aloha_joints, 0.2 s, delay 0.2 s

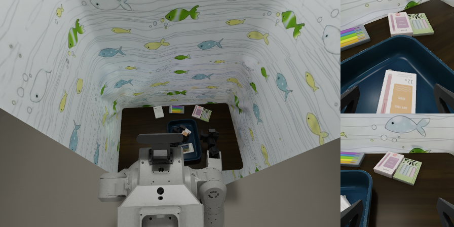R joints 34 -8 -15 126 -12 -25 8, 423 -341 157, 93 0 -36, 1 -100 1, 89. L joints 6 17 -55 -112 32 38 -34, 435 -156 131, 72 -45 -53, -53 -85 1, 89. Camera -90 -28 1421, 47 -2 -88, -3 -100 1
[0.102, 0.289, -0.967, -1.951, 0.565, 0.669, -0.601, 0.99, 0.591, -0.148, -0.259, 2.202, -0.204, -0.434, 0.142, 0.99]

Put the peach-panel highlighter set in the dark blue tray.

[0.108, 0.292, -0.969, -1.948, 0.560, 0.674, -0.602, 1.00, 0.591, -0.148, -0.259, 2.202, -0.204, -0.434, 0.142, 0.99]
